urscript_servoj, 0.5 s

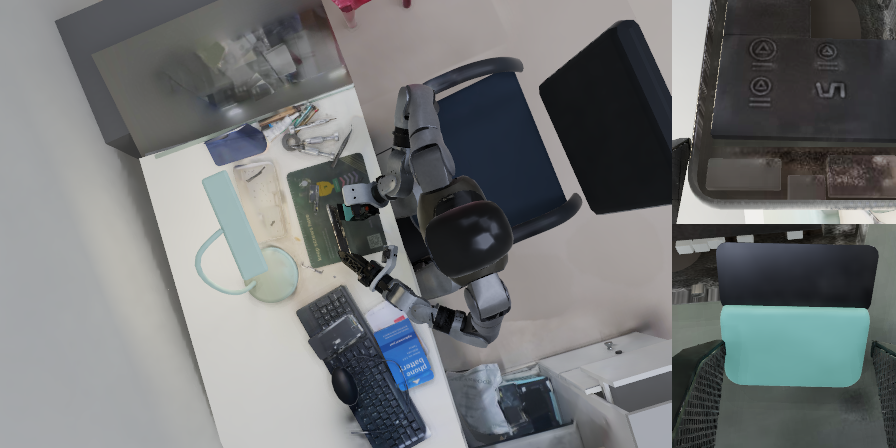R joints 14 -56 47 -43 66 -6 -55, 165 -142 54, 67 3 -74, -21 -95 -23, 44. L joints -10 31 -40 -10 62 -17 -10, 216 -48 77, 45 -84 -30, -28 19 -94, 71. Camera 242 -58 1486, -2 -5 -100, -92 40 0
servoj([0.2376, -0.9806, 0.8120, -0.7428, 1.1561, -0.0976, -0.9593]) # right
rq_move(119) # right
servoj([-0.1796, 0.5453, -0.6971, -0.1737, 1.0864, -0.2980, -0.1828]) # left
rq_move(35) # left

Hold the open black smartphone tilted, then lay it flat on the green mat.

servoj([0.0379, -0.8834, 0.8189, -0.7054, 1.4098, 0.0515, -1.0524]) # right
rq_move(161) # right
servoj([-0.1796, 0.5453, -0.6971, -0.1737, 1.0834, -0.2981, -0.1828]) # left
rq_move(83) # left
